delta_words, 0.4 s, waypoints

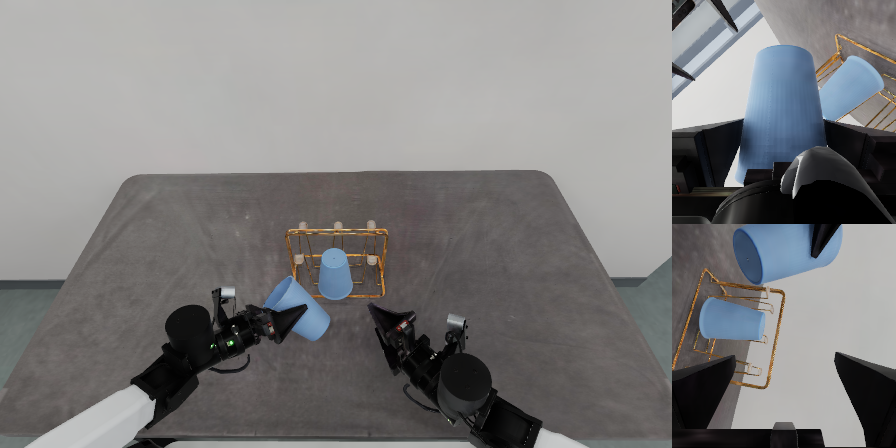R 59 577 274, -59 14 79, -17 -98 5, 87. L -92 593 308, 81 18 56, -47 76 44, 74. Camera 788, -2 76 65, 100 2 0

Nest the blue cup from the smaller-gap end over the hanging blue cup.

R left 5 up 4 away 2 tipaway 2 cw 1 tipleft 11 open 1 L right 1 up 18 away 17 tipnear 10 ccw 8 tipright 15 close 41
